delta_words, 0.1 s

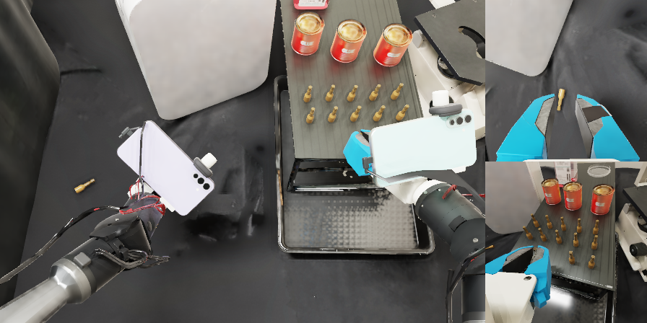R 208 658 329, -22 58 78, 97 12 19, 5. L -131 803 347, 7 73 68, 65 48 -58, 25. Camera 886, 1 92 40, 100 -2 0

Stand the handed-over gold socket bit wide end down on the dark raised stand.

R right 13 down 2 away 10 tipaway 1 cw 3 tipright 3 close 5 L left 9 down 15 away 5 ccw 1 tipleft 3 open 1
